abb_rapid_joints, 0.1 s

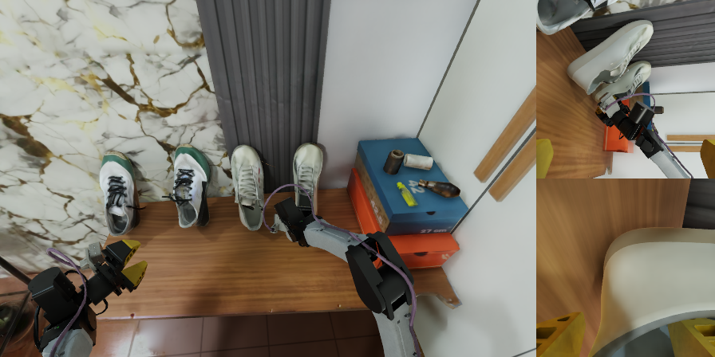R joints 28 124 87 -21 37 -61, 498 -161 65, 66 -32 -67, 69 -9 72, 54. L joints 31 65 34 12 70 -66, 312 315 237, 76 -64 -11, 2 -15 99, 94. Camera -56 4 872, 69 -5 -72, -8 -100 -2
T_ROB_R: MoveAbsJ [27.7,123.5,87.2,-20.7,36.6,-60.5], vmax, fine, tool0;
T_ROB_R: g_MoveTo 53.7;
T_ROB_L: MoveAbsJ [31.0,64.7,34.0,11.5,69.9,-66.0], vmax, fine, tool0;
T_ROB_L: g_MoveTo 94.2;

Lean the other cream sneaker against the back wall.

T_ROB_R: MoveAbsJ [27.9,123.6,86.6,-21.8,38.1,-60.5], vmax, fine, tool0;
T_ROB_R: g_MoveTo 55.3;
T_ROB_L: g_MoveTo 94.4;
